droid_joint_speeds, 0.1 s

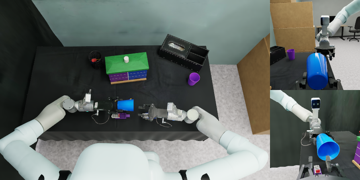R joints 46 67 -86 -100 61 -34 41, 321 -70 190, 12 99 -1, 99 -12 1, 31. L joints -50 54 85 -86 -64 -31 -51, 354 41 190, 0 -100 -1, -100 0 0, 48. Camera 46 -43 1177, 37 0 -93, 0 -100 -1

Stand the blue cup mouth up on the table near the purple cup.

[-0.21, 0.01, 0.27, 0.01, -0.01, 0.06, 0.07, 0.54, 0.12, -0.01, -0.19, 0.00, 0.07, 0.10, -0.04, 0.94]
